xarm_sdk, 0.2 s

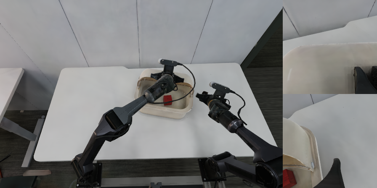R 312 -335 225, 70 -27 -66, -44 -90 -9, 65. L 432 -115 272, 73 -18 -66, -25 -97 -1, 15. Camera -112 33 959, 53 0 -85, -4 -100 -2
right.set_servo_cartesian([311.9, -334.8, 224.9, -172.1, -48.2, -31.8])
right.set_gripper_position(554)
left.set_servo_cartesian([432.1, -114.7, 272.1, -179.4, -48.8, -14.8])
left.set_gripper_position(127)

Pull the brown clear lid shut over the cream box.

right.set_servo_cartesian([312.0, -334.7, 224.9, -172.0, -48.2, -31.8])
right.set_gripper_position(563)
left.set_servo_cartesian([410.0, -111.4, 269.5, -178.8, -45.8, -15.2])
left.set_gripper_position(123)
